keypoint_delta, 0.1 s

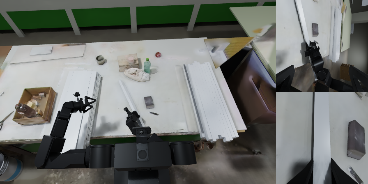R -45 1239 588, 17 64 75, 75 -58 33, 24. L -338 962 533, 79 45 42, 47 -88 6, 89. Camera 1273, -1 84 55, 100 2 0

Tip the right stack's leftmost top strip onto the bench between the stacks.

R502499502466524486528482512 L500500500502496501498504500
